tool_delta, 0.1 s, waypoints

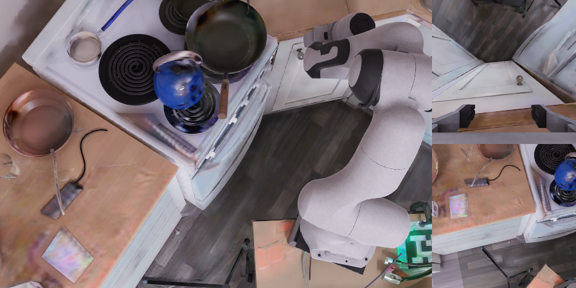R 362 1545 729, -7 95 30, -99 -3 -12, 76. Camera 1569, 0 97 25, 100 0 0

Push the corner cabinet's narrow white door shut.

R519503474499504503502
